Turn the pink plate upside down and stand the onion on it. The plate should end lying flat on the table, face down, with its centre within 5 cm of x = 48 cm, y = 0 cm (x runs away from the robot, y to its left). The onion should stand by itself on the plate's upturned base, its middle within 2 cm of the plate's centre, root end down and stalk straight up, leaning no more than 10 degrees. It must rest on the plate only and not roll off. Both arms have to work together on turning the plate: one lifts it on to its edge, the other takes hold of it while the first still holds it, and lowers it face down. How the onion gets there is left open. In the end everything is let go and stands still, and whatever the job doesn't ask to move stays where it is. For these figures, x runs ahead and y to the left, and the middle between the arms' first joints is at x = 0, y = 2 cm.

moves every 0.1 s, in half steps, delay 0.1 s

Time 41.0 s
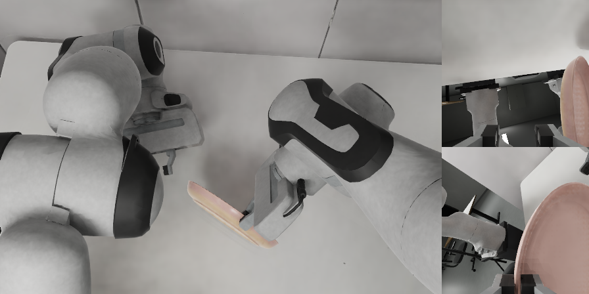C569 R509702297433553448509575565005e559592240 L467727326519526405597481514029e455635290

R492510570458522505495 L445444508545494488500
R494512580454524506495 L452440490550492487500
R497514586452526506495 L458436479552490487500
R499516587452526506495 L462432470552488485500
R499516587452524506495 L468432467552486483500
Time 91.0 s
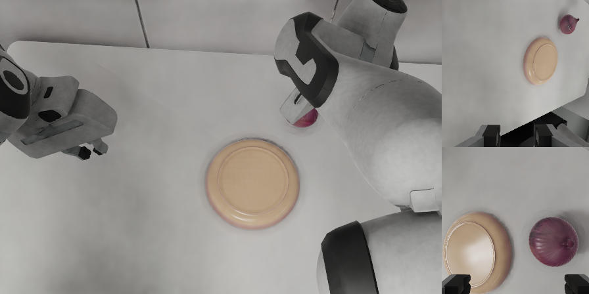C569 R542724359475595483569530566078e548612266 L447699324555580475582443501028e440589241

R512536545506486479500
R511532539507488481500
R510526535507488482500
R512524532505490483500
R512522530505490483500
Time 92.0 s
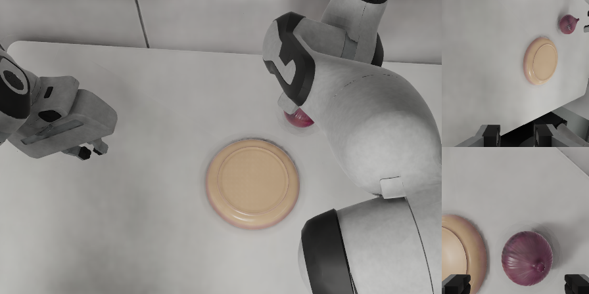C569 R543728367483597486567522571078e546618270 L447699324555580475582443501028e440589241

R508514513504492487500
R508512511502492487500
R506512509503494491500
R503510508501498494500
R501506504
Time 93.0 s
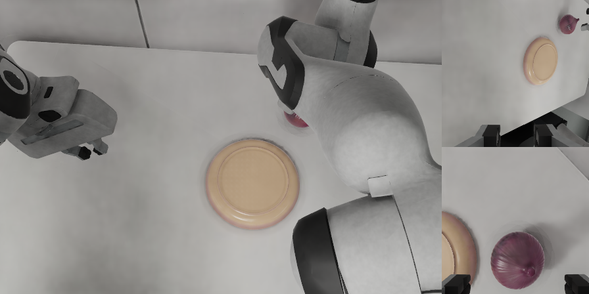C569 R544730369489598487566517573078e544621272 L447699324555580475582443501028e440589241

R500496498
R499496496
R499498496
R499498496
R499498496
R499498496
R499498496
R499498496
R499498496
R499498496
R499498496
R499498496
R499526492
R498558490
R498558490
R499568494
R498570500
R498564502
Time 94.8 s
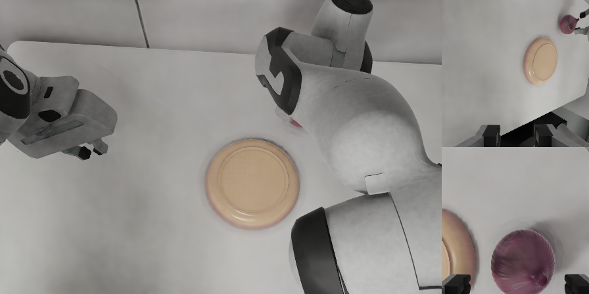C569 R543737366489598485566518573078e544622273 L447699324555580475582443501028e440589241

R497560505
R499548506
R499538508
R500526510
R500520512
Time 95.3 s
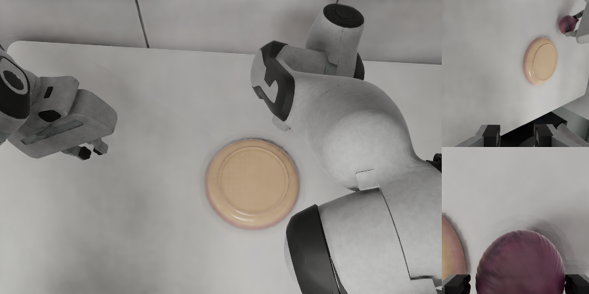C569 R543743365490598485566518573078e543625274 L447699324555580475582443501028e440589241

R500514512
R500514512
R500514512
R500514512
R500514512503500506495
R500514512503500506495
R500512510503498504493
R499512508502498502493
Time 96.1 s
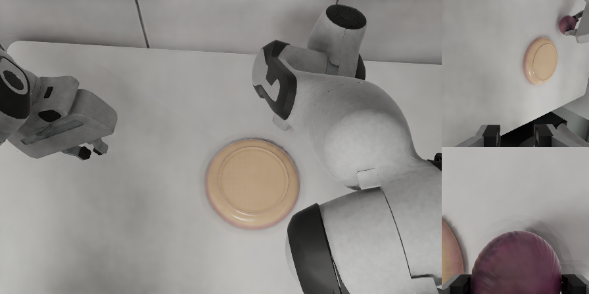C569 R543744365488598486566518573071e544625275 L447699324555580475582443501028e440589241

R499512506500498500493
R499512506500498500493
R501510504500500500495
R500510502500500498495
R500490498500500498506
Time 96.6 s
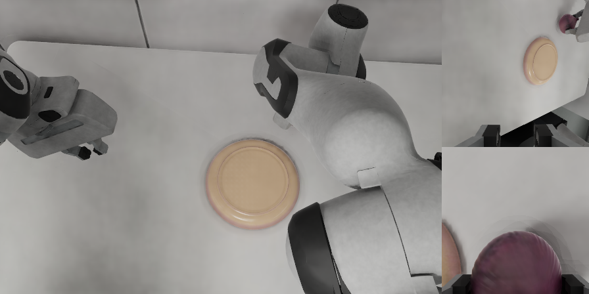C569 R543744366487598487566518573068e543625274 L447699324555580475582443501028e440589241

R499470496
R489450484505498493500
R481430471510496490500
R466420445519492482500
R457416418522492476500
R461426407518494478500
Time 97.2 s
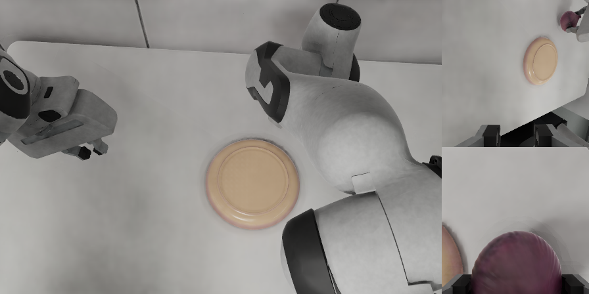C569 R539739366493600496564508577068e540622270 L447699324555580475582443501028e440589241

R461440393520494478500
R464452389522494476500
R473462395520494478500
R467468392522494478500
R464470391524494477500
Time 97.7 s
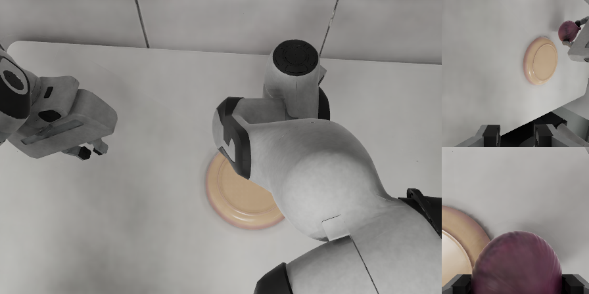C569 R529735354507599511559487580068e532613258 L447699324555580475582443501028e440589241

R468470398523496480500
R466472398521494482500
R467476404520494484500
R472478412516496487500
R483480426513498492500
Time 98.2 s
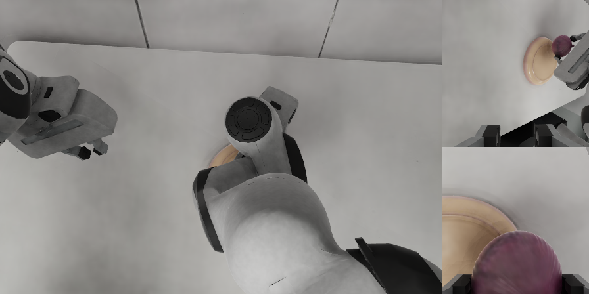C569 R521734341519594527551467579068e522610245 L447699324555580475582443501028e440589241

R489486437509500492500
R497490448507500495500
R500494453507500495500
R501498459507500495500
R501500461505502493500
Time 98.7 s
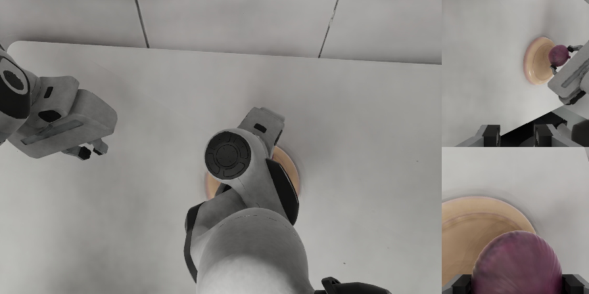C569 R517734334521592533549461578068e517610237 L447699324555580475582443501028e440589241

R502500463505502493500
R500500464505502495500
R500498465505502495500
R505498469
R507496472
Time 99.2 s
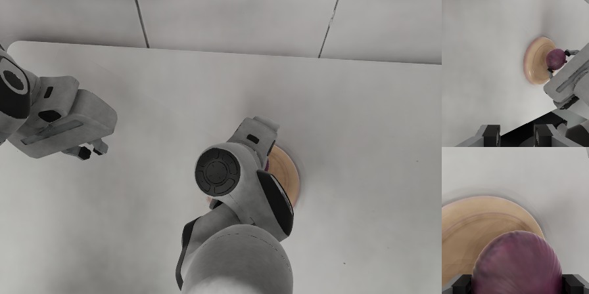C569 R515735331523591535547458578068e514611234 L447699324555580475582443501028e440589241

R510494476
R512492478
R513492479
R512492478
R508494478
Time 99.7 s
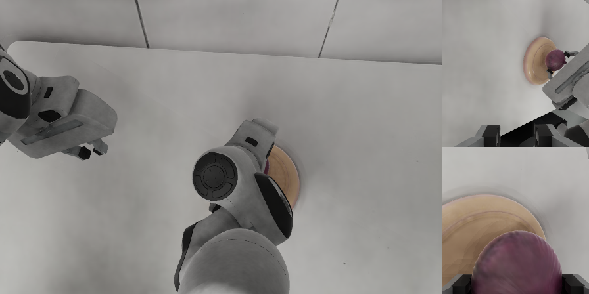C569 R516735330525590536547456577068e513611233 L447699324555580475582443501028e440589241

R503494481
R500494488
R497492494
R498492498
R498494500
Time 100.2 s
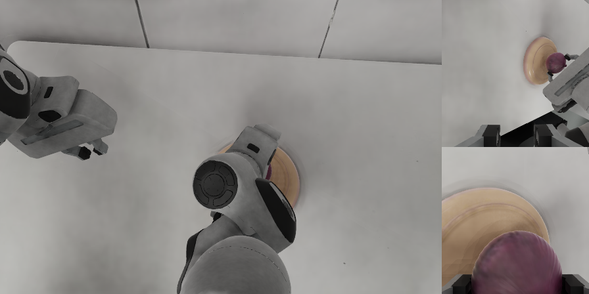C569 R516735328525590536547456576068e513611232 L447699324555580475582443501028e440589241

R500496500
hold
hold
R502504502
R502504502
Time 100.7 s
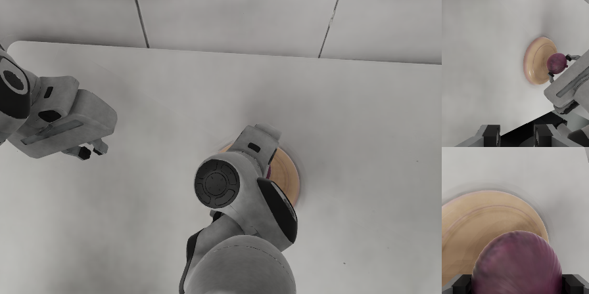C569 R516734328524590536548457576068e515609231 L447699324555580475582443501028e440589241

hold
hold
hold
R496502501
hold
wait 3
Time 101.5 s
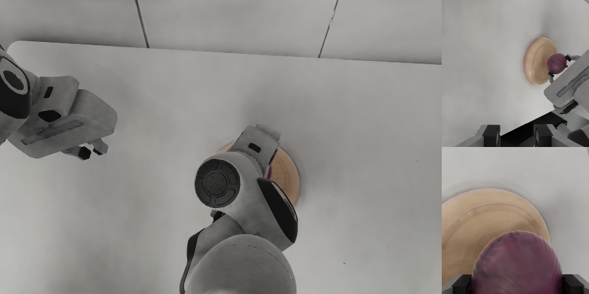C569 R516734328524590535548457577068e515610232 L447699324555580475582443501028e440589241

hold
R502506502
R504512499
R506518497
R506516499
R504516501
R502518502
R503518504
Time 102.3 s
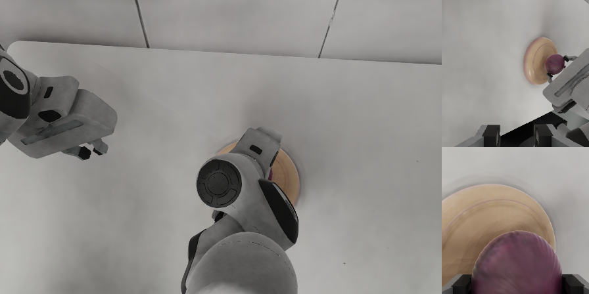C569 R517737327524591534548459577068e515610233 L447699324555580475582443501028e440589241

R503520506
R503516506506498499500
R503514508506498497500
R505512507506498497500
R505510507506498497500
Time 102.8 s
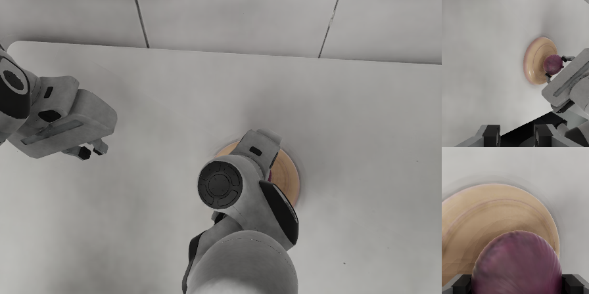C569 R516738326523591533548459578068e515610234 L447699324555580475582443501028e440589241

R505510507506498497514
R505510507506500497510
R505510505506500497508
R505508503
R500506502
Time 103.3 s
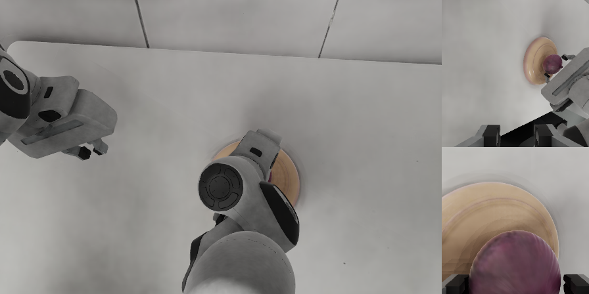C569 R517739327524590535547457577076e514611234 L447699324555580475582443501028e440589241

hold
R496498501
R494496499
R494496499
R496496499
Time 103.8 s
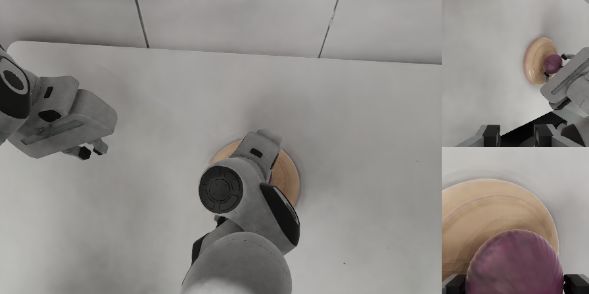C569 R517739327524590536547456577076e513612234 L447699324555580475582443501028e440589241

hold
hold
hold
hold
R499490496
R496482491
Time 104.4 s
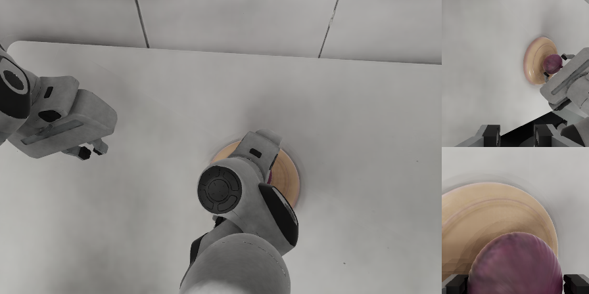C569 R517739328524590536547456576076e513612233 L447699324555580475582443501028e440589241

R491466483
R488452476
R491432471494500503500
R496416466491500506500
R524404473482504513500
